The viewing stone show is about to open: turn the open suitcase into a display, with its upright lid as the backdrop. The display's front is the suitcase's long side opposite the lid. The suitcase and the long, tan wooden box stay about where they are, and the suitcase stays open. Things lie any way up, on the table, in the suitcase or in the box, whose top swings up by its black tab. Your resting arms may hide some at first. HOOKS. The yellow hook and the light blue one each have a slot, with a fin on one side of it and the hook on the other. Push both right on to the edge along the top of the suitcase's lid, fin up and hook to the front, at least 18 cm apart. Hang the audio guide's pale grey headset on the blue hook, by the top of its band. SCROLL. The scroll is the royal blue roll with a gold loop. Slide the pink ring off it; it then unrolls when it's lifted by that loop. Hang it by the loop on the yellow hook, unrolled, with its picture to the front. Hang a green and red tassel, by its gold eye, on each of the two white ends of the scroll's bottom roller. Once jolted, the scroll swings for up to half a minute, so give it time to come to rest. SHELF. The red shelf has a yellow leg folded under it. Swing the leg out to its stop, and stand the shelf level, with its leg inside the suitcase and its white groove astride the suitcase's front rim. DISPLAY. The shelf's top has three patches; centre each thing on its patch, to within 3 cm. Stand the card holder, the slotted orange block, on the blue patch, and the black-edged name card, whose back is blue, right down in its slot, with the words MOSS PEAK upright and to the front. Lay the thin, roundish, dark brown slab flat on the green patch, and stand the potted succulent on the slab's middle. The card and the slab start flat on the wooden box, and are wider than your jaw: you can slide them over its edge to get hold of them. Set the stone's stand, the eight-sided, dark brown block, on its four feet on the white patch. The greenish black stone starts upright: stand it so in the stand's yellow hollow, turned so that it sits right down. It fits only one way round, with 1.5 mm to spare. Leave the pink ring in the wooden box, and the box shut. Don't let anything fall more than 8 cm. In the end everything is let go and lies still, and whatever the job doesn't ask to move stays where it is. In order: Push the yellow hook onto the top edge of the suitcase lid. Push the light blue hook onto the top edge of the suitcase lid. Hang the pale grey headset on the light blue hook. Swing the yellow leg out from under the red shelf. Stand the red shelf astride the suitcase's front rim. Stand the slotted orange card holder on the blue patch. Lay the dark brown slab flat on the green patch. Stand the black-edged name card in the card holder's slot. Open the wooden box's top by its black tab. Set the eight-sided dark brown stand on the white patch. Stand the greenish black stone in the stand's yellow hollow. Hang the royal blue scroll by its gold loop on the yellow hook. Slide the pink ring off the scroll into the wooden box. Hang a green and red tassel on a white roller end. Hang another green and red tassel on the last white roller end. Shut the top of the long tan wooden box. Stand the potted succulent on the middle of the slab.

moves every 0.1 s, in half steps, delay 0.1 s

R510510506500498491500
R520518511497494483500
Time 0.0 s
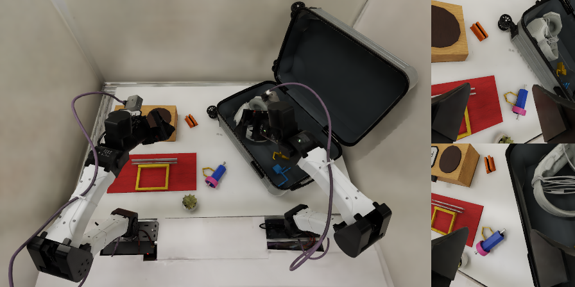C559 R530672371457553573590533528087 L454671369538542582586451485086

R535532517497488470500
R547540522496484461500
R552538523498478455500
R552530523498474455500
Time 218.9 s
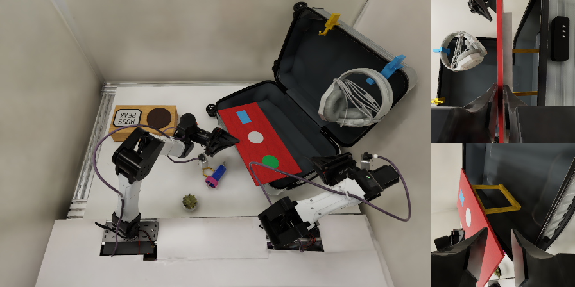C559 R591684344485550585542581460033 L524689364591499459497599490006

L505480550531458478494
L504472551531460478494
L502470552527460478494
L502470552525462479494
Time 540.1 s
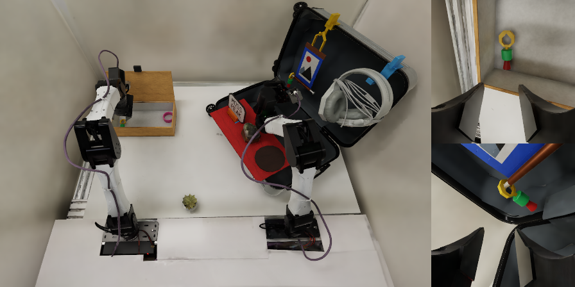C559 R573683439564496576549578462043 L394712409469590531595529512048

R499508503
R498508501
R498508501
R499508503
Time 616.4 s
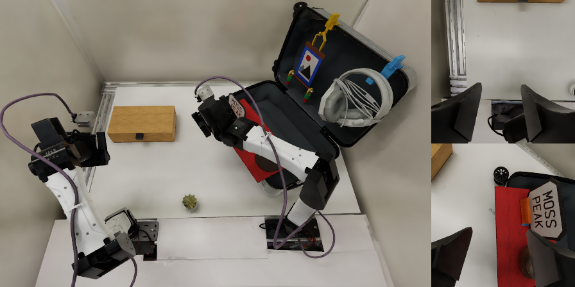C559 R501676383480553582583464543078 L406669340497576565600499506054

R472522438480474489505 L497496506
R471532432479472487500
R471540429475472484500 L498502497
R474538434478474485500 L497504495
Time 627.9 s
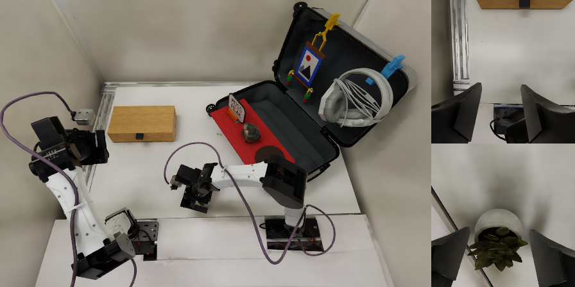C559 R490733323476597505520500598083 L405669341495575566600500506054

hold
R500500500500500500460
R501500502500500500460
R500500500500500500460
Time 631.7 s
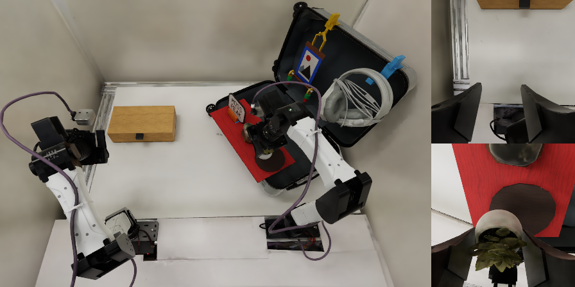C559 R548688355486596523591504541060 L405669341495575566600500506054

R537500500502514495490
R532500500502512495490
R531500501502512495490
R530498504502512495490
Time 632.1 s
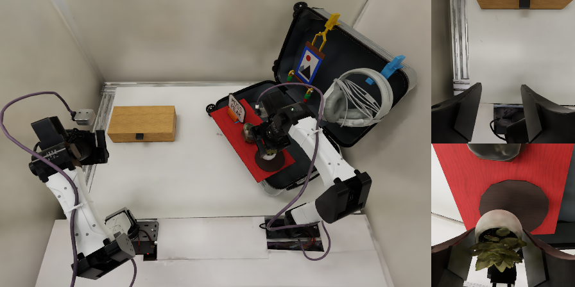C559 R551689356489597522593502537060 L405669341495575566600500506054

R530498504502512495490
R524498502502510496490
R519498501501508497490
R514496501502508499490
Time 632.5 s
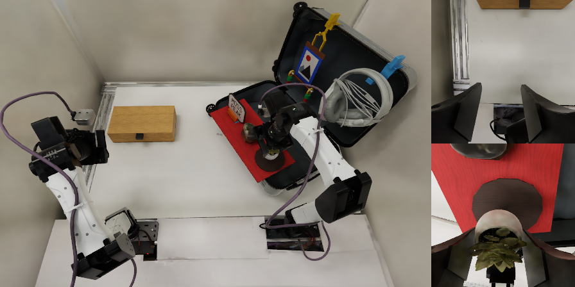C559 R553690356491597522594501535060 L405669341495575566600500506054

R513492502503506498490
R513492502503506498490
R513492502503506498490
R510492501502506499490
R507492501
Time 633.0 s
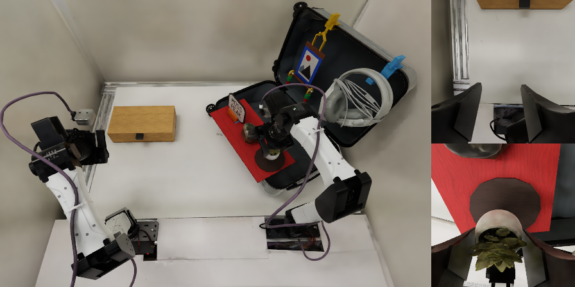C559 R554690356492597522594500533060 L405669341495575566600500506054

R503492498
R502494499
R501494497
R501494497
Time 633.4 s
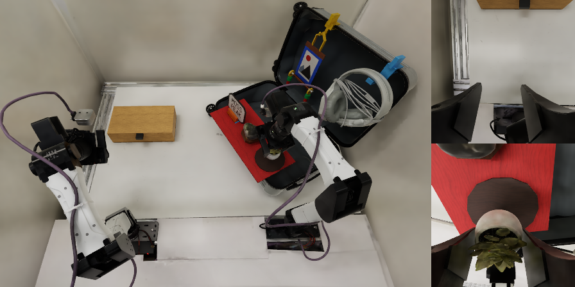C559 R555690356493597522595500532060 L405669341495575566600500506054

R501494497
R499494498
R500496500
hold
R499496503
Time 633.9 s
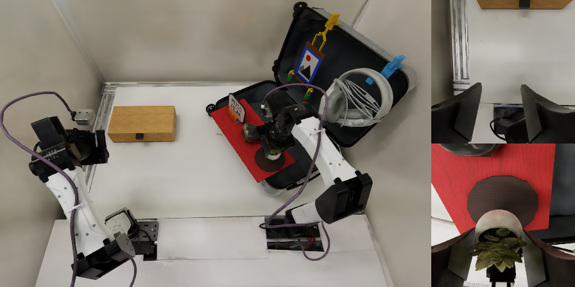C559 R555690356493597522595500532060 L405669341495575566600500506054

R499496503
R499496503
R499498503
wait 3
R498506501
R498512501
R500522500
R500528500
R499534498
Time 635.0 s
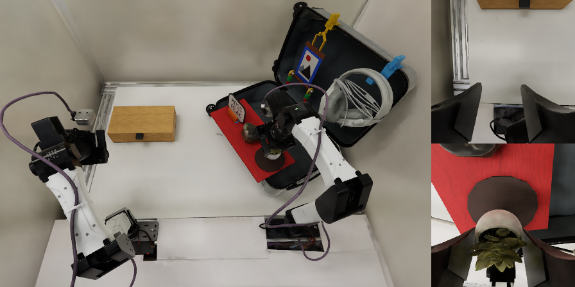C559 R555690356493597523595500532060 L405669341495575566600500506054

R499536498
R498534501
R498534501
R498532501
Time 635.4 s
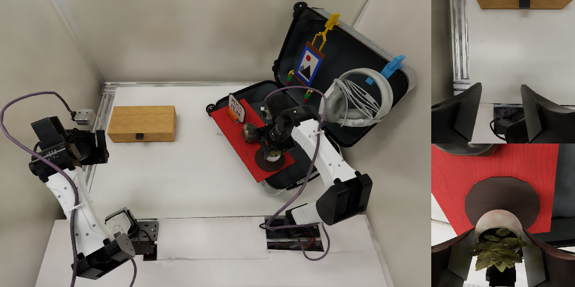C559 R555693356493597522595500532060 L405669341495575566600500506054

R498526501
R498520501
R498516501
R500518500
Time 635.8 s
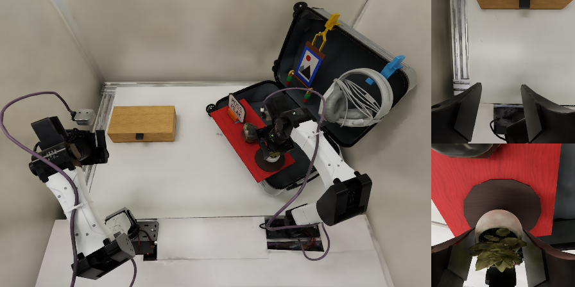C559 R555694356493597523595500532060 L405669341495575566600500506054

R499518498
R499514498
R498508501
hold
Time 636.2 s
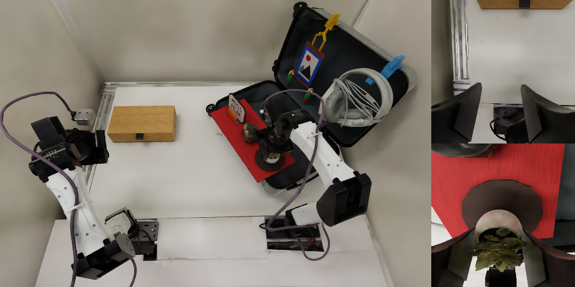C559 R555696356493597523595500532060 L405669341495575566600500506054

hold
hold
R501506497
R500510496
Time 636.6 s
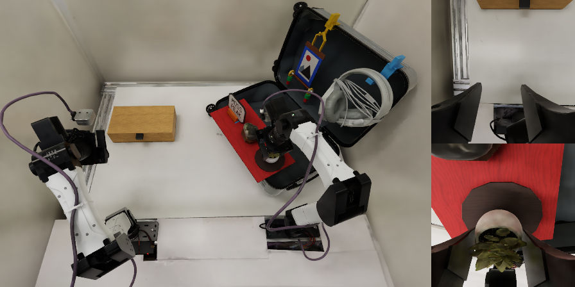C559 R555696356493597523595500532060 L405669341495575566600500506054

R500516496
R501516497
R500514500
R498514501
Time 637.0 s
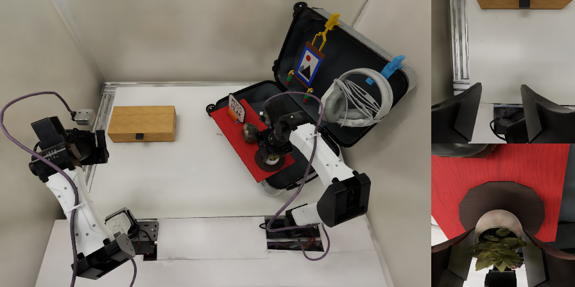C559 R555698355493597523595500532060 L405669341495575566600500506054

R500520500
R499524498
R500500500500500500490
R500500500500500500490
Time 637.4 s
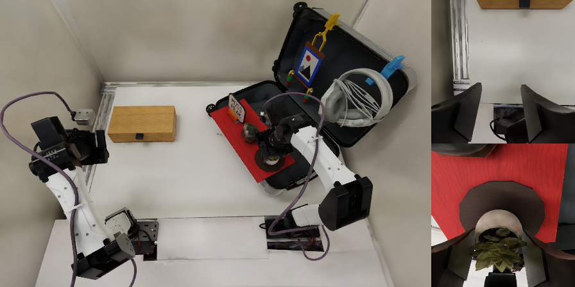C559 R555698355492596526595500532060 L405669341495575566600500506054

hold
hold
R500502500497500499527
R500502500497500499527
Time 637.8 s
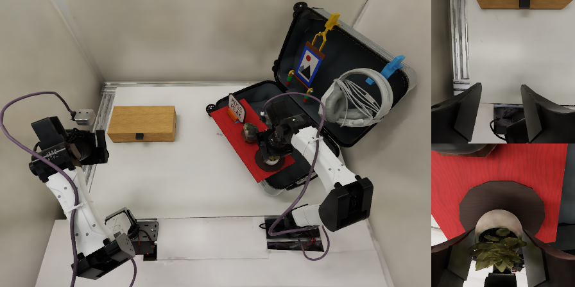C559 R555698355492596526595500532060 L405669341495575566600500506054

R500502500497500499526
hold
hold
hold
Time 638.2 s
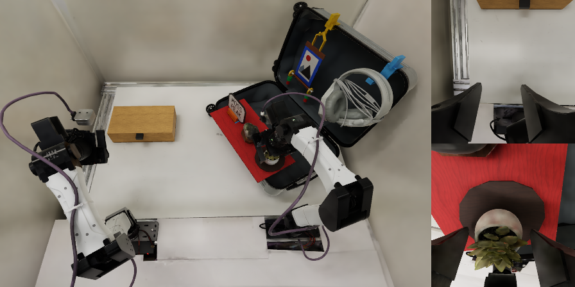C559 R555699355492596525595500532086 L405669341495575566600500506054

hold
R501488497
R503476494
R505456488
R505442484
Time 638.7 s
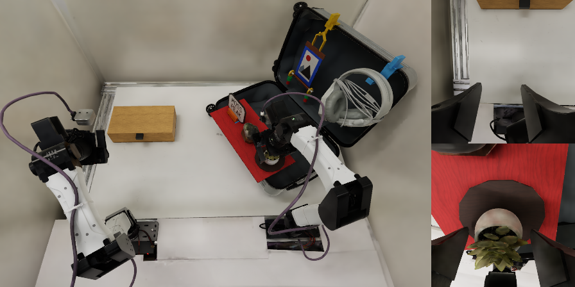C559 R555697355492597525595500532086 L405669341495575566600500506054

R506434478
R509432474501500502500
R512430473505502504500
R514426472508504507500
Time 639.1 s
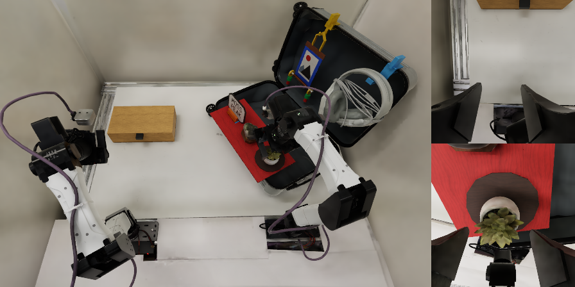C559 R556688354492596526595500531086 L405669341495575566600500506054

R520414475520508514500
R523402480530512520500
R535402480538516522500
R540404482544516521500
